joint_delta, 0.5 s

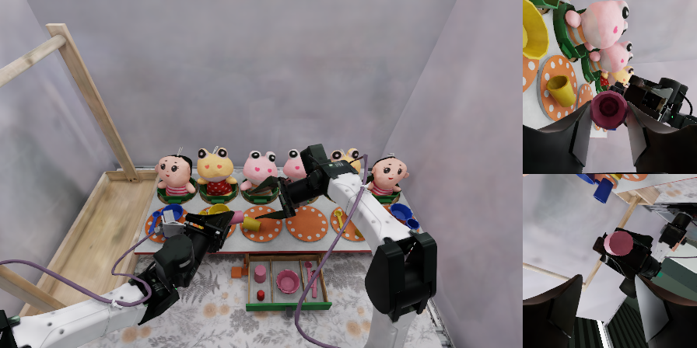R joints 16 109 102 -56 -57 85, 355 -33 267, -1 86 -50, -82 -29 -49, 61. L joints -44 74 35 34 -26 -84, 332 48 235, 95 -30 -9, 4 -17 98, 38. Camera -68 -24 810, 70 -3 -71, -1 -100 3

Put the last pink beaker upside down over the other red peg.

R500500500500500500499 L483515494576451431462
